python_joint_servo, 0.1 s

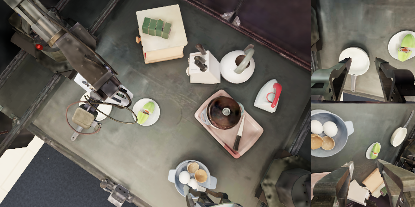R joints 40 -17 38 -31 45 -48, -161 -151 186, 0 57 -82, -27 79 55, 41. L joints -12 -2 27 -1 76 75, -57 196 129, -1 16 -99, 8 -98 -17, 47. Camera -101 1 726, 14 9 -99, 53 -84 0
right.servo_j([0.703, -0.294, 0.657, -0.543, 0.779, -0.831])
right.gripper.move(0.041)
left.servo_j([-0.213, -0.040, 0.472, -0.011, 1.332, 1.301])
left.gripper.move(0.047)

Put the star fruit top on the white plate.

right.gripper.move(0.042)
left.servo_j([-0.216, -0.031, 0.471, -0.009, 1.336, 1.299])
